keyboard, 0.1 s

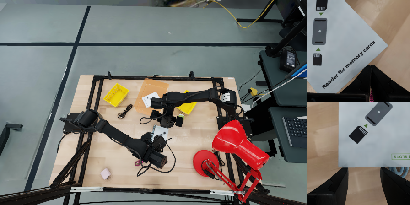R 64 853 241, -11 91 -40, -96 0 27, 32. L 24 853 111, 41 88 24, 52 -1 -86, 0. Camera 928, 0 91 42, 100 0 0

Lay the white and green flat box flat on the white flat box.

R> r3 w4 e1 x1 L> a2 r3 w5
